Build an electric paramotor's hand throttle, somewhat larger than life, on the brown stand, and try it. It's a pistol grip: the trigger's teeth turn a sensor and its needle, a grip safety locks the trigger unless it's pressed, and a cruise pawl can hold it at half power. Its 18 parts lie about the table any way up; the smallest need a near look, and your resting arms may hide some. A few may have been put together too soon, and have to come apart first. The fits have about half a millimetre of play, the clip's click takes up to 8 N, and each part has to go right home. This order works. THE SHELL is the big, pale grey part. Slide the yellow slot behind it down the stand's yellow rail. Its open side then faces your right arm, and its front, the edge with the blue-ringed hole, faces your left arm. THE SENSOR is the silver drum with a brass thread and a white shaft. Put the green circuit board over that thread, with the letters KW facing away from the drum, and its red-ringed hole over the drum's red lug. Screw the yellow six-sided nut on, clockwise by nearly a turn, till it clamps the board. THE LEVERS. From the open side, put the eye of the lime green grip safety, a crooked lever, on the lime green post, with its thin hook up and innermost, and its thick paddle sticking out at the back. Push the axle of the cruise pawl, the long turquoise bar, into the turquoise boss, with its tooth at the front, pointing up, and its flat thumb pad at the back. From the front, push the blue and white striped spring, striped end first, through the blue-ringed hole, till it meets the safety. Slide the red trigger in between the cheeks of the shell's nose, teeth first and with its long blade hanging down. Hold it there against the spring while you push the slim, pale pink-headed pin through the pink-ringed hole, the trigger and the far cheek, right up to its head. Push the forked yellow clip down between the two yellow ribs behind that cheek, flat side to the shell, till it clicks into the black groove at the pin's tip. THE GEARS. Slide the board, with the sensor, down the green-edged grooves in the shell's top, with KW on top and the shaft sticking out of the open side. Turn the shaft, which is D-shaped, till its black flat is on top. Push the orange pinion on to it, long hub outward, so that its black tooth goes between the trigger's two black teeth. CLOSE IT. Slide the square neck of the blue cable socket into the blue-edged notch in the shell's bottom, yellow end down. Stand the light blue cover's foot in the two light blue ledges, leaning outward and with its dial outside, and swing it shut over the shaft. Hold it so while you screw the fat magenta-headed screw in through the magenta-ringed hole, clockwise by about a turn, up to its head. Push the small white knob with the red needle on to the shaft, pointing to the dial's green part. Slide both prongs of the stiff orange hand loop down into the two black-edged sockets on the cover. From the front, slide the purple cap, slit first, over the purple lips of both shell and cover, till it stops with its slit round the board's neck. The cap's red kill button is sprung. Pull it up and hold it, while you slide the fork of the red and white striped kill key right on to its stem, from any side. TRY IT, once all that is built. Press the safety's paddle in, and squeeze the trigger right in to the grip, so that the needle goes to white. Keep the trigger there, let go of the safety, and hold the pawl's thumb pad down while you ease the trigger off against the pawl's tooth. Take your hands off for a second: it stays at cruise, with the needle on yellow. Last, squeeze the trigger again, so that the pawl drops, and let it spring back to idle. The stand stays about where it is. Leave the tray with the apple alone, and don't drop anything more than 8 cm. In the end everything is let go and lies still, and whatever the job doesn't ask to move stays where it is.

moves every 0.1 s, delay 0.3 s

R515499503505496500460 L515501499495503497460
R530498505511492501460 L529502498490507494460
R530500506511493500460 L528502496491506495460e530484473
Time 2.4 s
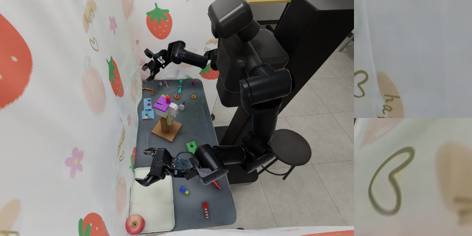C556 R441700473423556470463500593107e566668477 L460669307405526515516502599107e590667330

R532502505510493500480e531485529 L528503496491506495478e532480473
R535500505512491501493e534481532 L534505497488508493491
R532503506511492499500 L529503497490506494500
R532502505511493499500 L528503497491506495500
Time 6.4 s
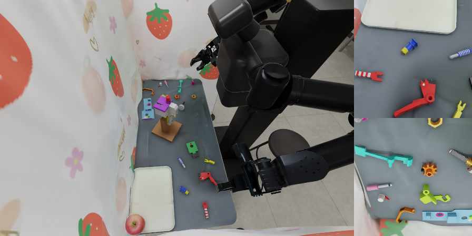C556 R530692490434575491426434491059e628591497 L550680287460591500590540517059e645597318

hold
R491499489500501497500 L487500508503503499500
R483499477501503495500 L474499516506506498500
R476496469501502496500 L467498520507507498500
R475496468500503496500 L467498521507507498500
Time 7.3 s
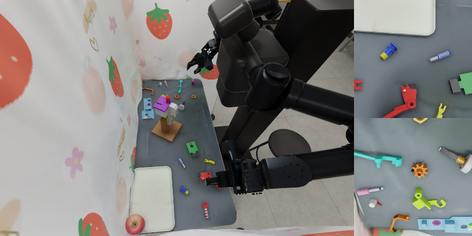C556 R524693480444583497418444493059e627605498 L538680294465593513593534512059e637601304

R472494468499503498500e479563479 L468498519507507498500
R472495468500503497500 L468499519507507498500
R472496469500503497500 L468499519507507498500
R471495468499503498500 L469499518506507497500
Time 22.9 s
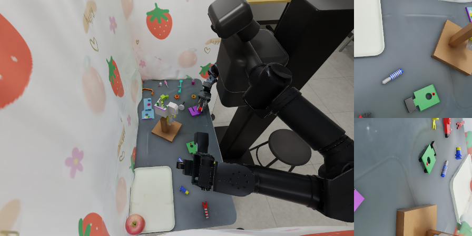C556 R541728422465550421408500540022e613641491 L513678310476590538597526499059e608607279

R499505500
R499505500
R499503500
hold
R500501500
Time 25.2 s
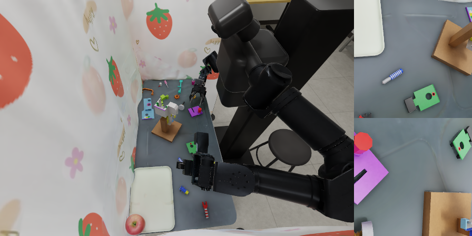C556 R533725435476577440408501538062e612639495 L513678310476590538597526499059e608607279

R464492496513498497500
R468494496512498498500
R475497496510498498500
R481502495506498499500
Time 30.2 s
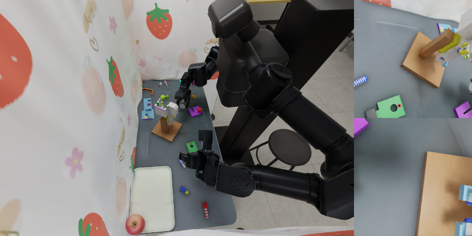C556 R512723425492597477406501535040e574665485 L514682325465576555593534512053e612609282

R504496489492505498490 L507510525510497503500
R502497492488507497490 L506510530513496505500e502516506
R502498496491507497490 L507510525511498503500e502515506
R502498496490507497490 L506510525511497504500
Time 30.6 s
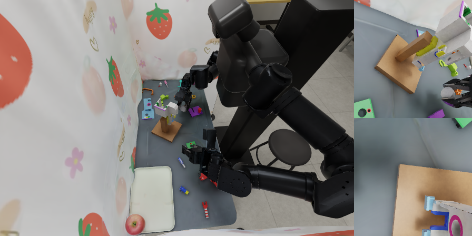C556 R512719416492595469407504537040e576667477 L516686336457564564590538522053e613612283

R503497493487507497490 L506510530513496506500
R502498498491507497490 L508510525511497503500
R503498497491507497490 L507510525511497503500
R502497493487507497490e515495498 L507510530513496505500
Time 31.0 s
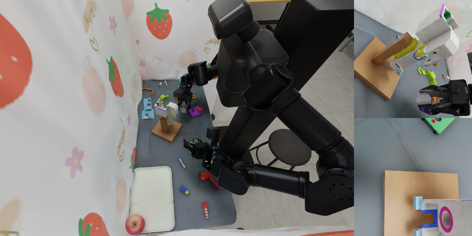C556 R513718413493589455411515543040e583666474 L518689347450548572586540533053e613618285

R502498496490506497490e509496504 L508510525511497503500
R500498499492506498490 L507509525512497504500
R501497495488508497490 L507510529514496506500
R503499496490507497490 L507510524511496504500
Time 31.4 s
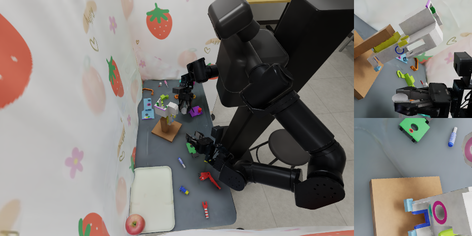C556 R514717410492580441416526548040e590664471 L521693358444533576582538543053e614627290

R503500497491507497490e508495504 L506510524511496504500
R503498494488507496490e508495506 L508510528513496505500
R501499500492505497490 L508510525511497503500
R501500498491506497490 L506509525511497504500
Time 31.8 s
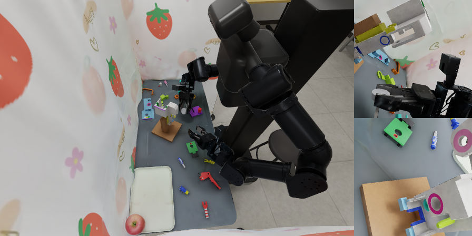C556 R514715407488571431422537551040e595662468 L524697368439516578577536553053e615638299

R502497493487508497490e511494499 L506510529513496506500
R503499496491507497490e507495506 L506510526511497504500
R504501500492505497490 L497506525509497503500
R503497495487507497490 L490503530509497503500
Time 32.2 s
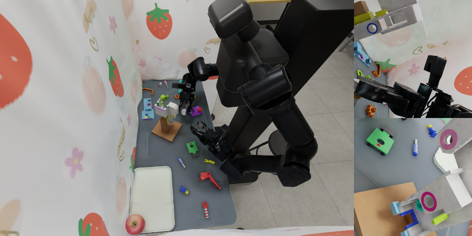C556 R514714404484559421428548551040e598661468 L528700379435498576572532562053e614649311

R503500496491506497490 L492501526507498502500
R503500495490506496490e505496506 L496500511503499501500
R502496493485508496490e505496508 L498500501
R504500496486508496490
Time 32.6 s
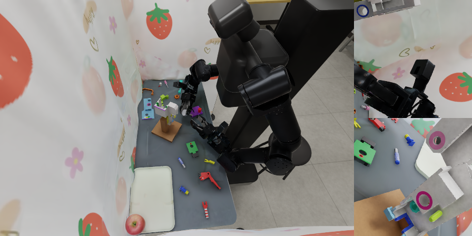C556 R515713403478547415435558549040e602659467 L527702390432485572568526569053e610658323

R505498494485509495490
R504496492484510495490e508495496
R503496493484510495490e506496501
R506498494485508495490
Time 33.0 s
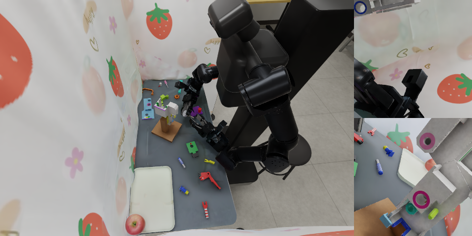C556 R515711400470530409443571542040e605657466 L527702391432484572567526570053e609659325

R506496493484508495490
R505495493484509495490e503497501
R505494494484509496490e503498504
R507495496484508496490
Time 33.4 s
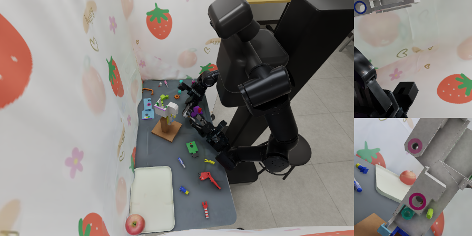C556 R515708397459510410454583531040e607656464 L527702391432484572567526570053e609659326

R507494498484508495490
R505493500486508496490e503498502
R505494500488506497490e502499504
R506496500490504497490
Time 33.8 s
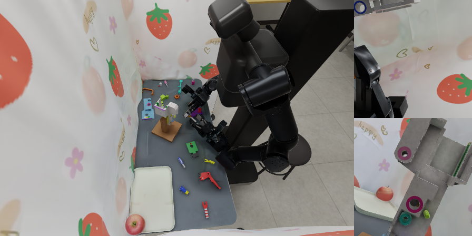C556 R516704395446491416462591515040e608655463 L526702391432484572567526570053e609659326

R505495500490505497490
R504494501488506497490e501499503
R504495500489505497490e499501506
R504499498496501499490
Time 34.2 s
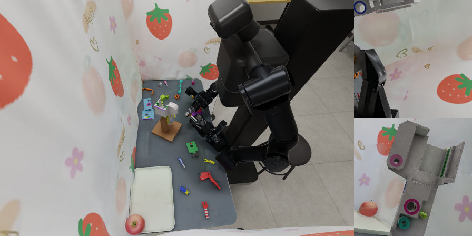C556 R517702396438480424467594502040e609654463 L526702391432484572567526570053e609659326

R502499498
hold
hold
L495499507500500501500
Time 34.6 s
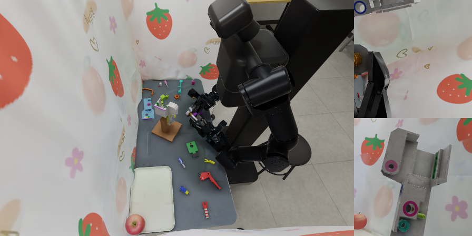C556 R518700396433474431470595494040e609654464 L526702391432484571567525570053e609660326

L491498513501501501500
L491498511
L492499508
L493499507
L493497508
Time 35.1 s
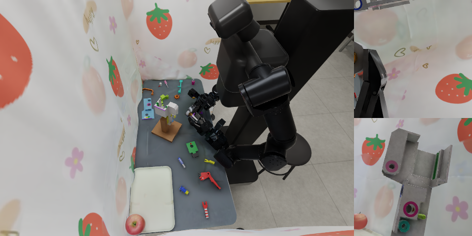C556 R519700396433474430469595494040e609654464 L524702394433482572567525569053e608661327

L494498506
L496498505e494502496
L496499505e494501495
L496499505
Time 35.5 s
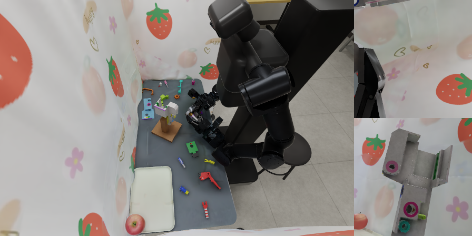C556 R519700396433474430469595494040e609654464 L522701397433482572567525569053e607662329

L495498505
L497498503
L499499502
hold
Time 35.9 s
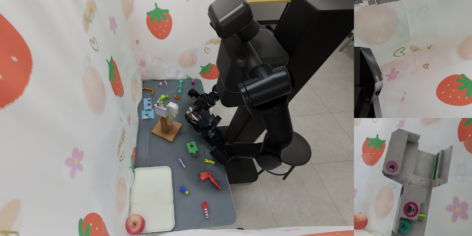C556 R519700396433474430469595494040e609654464 L520701399433482572567525569053e605662328

hold
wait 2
L500500500500500500460
L500500500500500500460
L500500500500500500460
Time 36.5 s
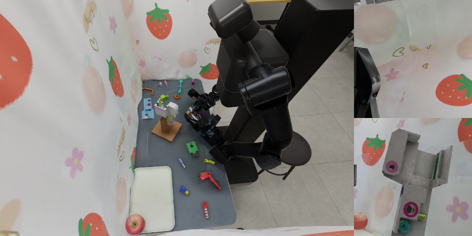C556 R519700396433474430469595494040e609654464 L519701400433482572567525569053e605662328

L500500500500500500462
L500500500500500500462
L500500500500500500462
hold
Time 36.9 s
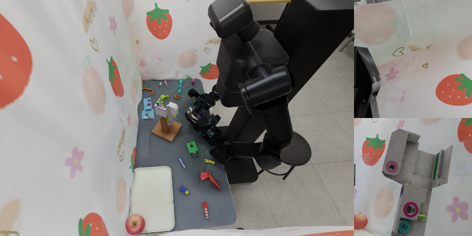C556 R519700396433474430469595494040e609654464 L519701400433482572567525569040e605662328

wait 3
R500500500500500500514
R500500500500500500510
R510504511500500500508
R519508521e501495529
R519511521e498496533
R516508522
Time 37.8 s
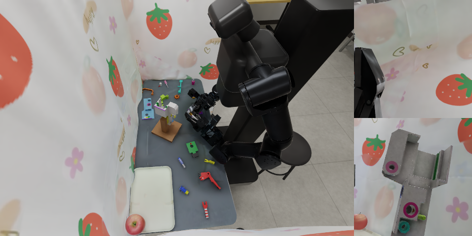C556 R519699397433473430469595493048e609654465 L519701400433482572567525569040e605662328

R510505530 Le496500494
R508506531 Le496500494
R503504532e495494528 L501503498494502498490
R499503535e492494531 L501506496490503496490
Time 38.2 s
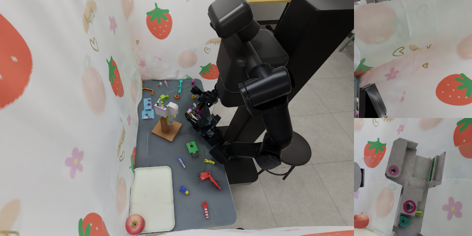C556 R525702406433473431469595493049e609652475 L519701400433482572567525570040e605662328

R499503532 L502505493490503496490
R499502517 L502506493488504495490
R501502506 L502508492485505494490
R502501501 L503507491483505494490
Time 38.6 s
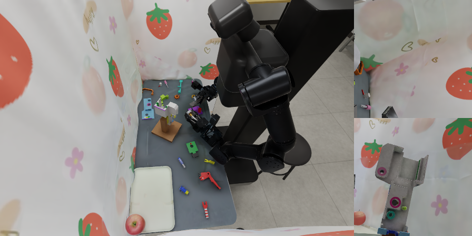C556 R525703419433473431469595493049e608650484 L519703399435492575571529565040e607660323

L503507491483505494490
L503506492484505494490
L502507492484505494490
Re496500506 L502507492484505494490
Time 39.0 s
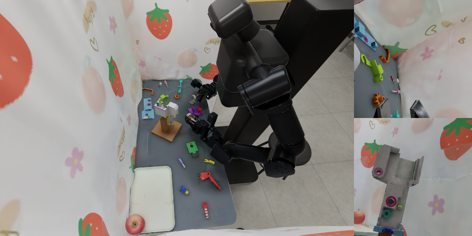C556 R525703422433473430469595494049e607649487 L520707396441516579578535551040e611654316

Re496500507 L502507492484505495490
L502507493484505495490
L501507493484505494490
L501506494484505494490
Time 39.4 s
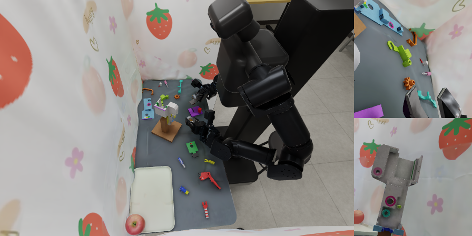C556 R525703422433474431469595494049e607649488 L521712392450541577586538536040e613650311

L500505494484505495490
L500505495484506495490
L500506495484506495490
L499506496485505495490
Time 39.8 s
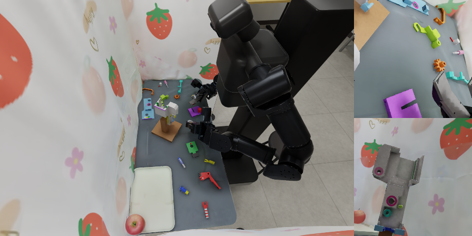C556 R525703422433474430469595494049e606649488 L522717388461564567592535519040e612650310

L498506497485505495490
L498507497485506495490
L498507498485506496490
L499509497484505495490
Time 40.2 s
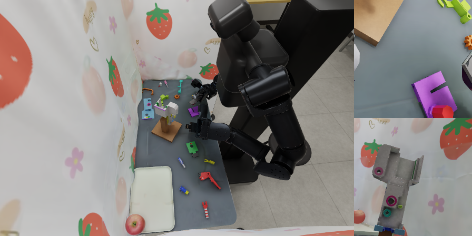C556 R525703422433474430469595494049e606649488 L524721384474582551596528503040e607654311

L499509497484505495490
L498509498485506495490
L499510497484506495490
L498511497484506495490
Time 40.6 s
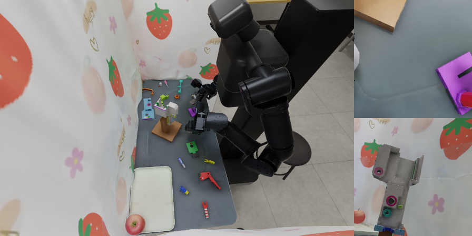C556 R525703422433474430469595494049e606649488 L524725381486594531598518490040e599660316

L498512499484506495490
L496513500490504498490
L497513502497502500490
L499512499498501500490
